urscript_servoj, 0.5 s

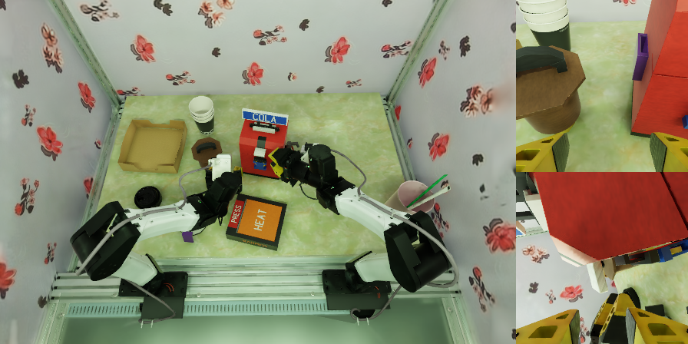R joints 27 77 38 18 -22 88, 329 -60 197, 59 74 -33, -29 -19 -94, 30. L joints -50 85 38 14 -41 -26, 329 87 141, 90 -5 -42, -5 -100 3, 55. Camera -158 -15 985, 49 0 -87, -1 -100 -1
servoj([0.4719, 1.3397, 0.6574, 0.3213, -0.3854, 1.5312]) # right
rq_move(173) # right
servoj([-0.8687, 1.4907, 0.6671, 0.2464, -0.7153, -0.4456]) # left
rq_move(103) # left

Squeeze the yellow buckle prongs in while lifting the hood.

servoj([0.4646, 1.3385, 0.6580, 0.3173, -0.3836, 1.5285]) # right
rq_move(172) # right
servoj([-1.0156, 1.7777, 0.5691, 0.9704, -0.8263, -0.2269]) # left
